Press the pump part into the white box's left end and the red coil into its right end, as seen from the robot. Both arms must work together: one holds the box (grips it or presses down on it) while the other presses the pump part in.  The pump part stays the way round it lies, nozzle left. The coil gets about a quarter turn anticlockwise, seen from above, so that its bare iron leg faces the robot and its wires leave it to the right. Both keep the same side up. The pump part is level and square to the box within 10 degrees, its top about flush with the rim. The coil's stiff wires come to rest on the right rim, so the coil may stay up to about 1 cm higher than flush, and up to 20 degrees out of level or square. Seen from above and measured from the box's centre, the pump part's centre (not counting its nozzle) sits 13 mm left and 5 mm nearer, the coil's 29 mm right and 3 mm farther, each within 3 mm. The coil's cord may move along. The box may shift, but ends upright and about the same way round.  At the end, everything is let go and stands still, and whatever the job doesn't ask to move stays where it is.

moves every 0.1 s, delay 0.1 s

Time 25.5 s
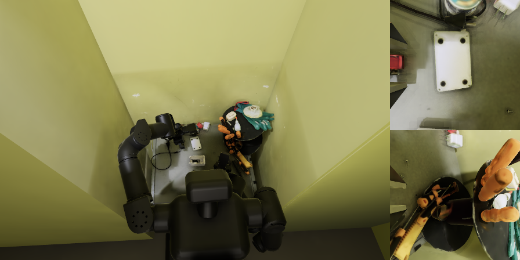C558 R534794379528557577594499467022e572788277 L475819416525597505518500402044e429710359

L501506501
L502505502
L501503501501500500460
L501501501501500500460
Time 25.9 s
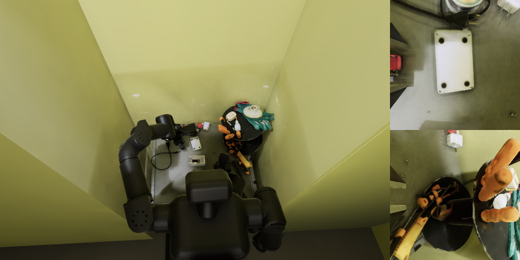C558 R534794379528557577594499467022e572788277 L475821416525597505518500402031e429712359

L501500501500500500469
L500500501500500500473
L501500500501500500473
L501500500501500500473
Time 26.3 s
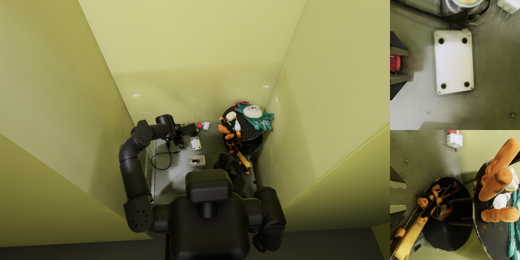C558 R534794379528557577594499467022e572788277 L475821417525597505518501402028e429712359

hold
hold
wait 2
L500485497500499500490
L500470494
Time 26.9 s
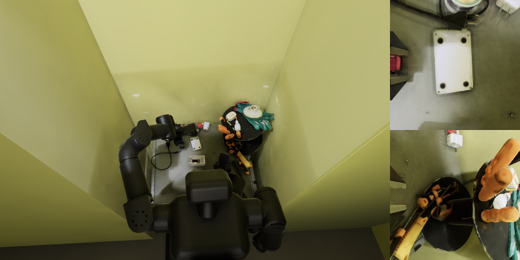C558 R534794379528557577594499467022e572788277 L475820415525597505519500402028e428709358

L501470489500493501490
L502479482499487503490
L504487474497485503490
L504489472498484503490
